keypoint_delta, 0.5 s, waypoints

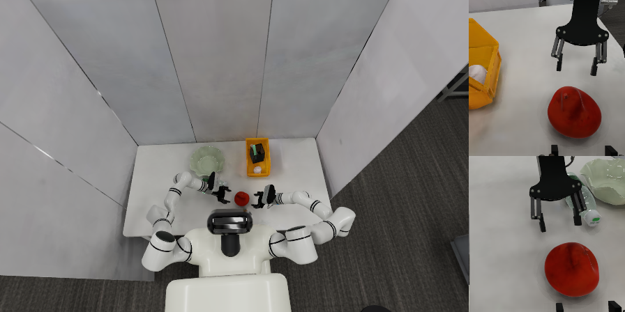R 101 1340 424, -62 76 20, 27 -4 96, 56. L -54 1341 449, 67 74 -2, -9 5 -99, 58. Camera 1400, -1 88 47, 100 1 0

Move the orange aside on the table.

R470540505496499498497497507 L535537496500500496501500505
